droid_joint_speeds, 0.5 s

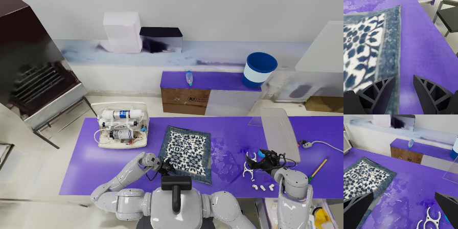R joints 5 50 22 -124 67 48 55, 255 -424 356, 76 28 -58, 36 -93 2, 89. L joints 79 -42 -52 -125 0 31 -70, 219 15 41, -16 -65 -75, -97 24 0, 38. Camera -88 0 1276, 55 3 -84, 2 -100 -2

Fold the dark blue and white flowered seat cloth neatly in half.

[0.00, 0.00, 0.00, 0.00, 0.00, 0.00, 0.00, 0.00, 0.00, -0.02, 0.03, 0.03, 0.02, -0.01, 0.03, 0.58]
